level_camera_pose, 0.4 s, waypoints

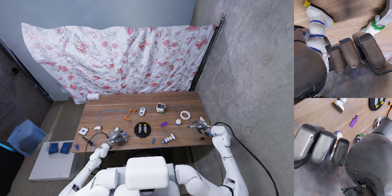R 381 995 522, -75 65 6, -57 -60 -56, 94, tips -57 -103 236, -63 -215 241, -20 -140 138, -1 -142 133, 16 -149 128. L -214 1226 535, 47 87 12, -26 1 96, 30, tips -84 143 213, -85 187 218, -43 152 124, -25 150 119, -8 162 111. Camera 1284, 1 76 65, 100 -1 0
R595749381425565506443440444094t500500500i500500500m500500500r500500500l500500500 L447806384547587512474501596030t500500500i500500500m500500500r500500500l500500500

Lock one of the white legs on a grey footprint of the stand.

L447806383547587512475501597000
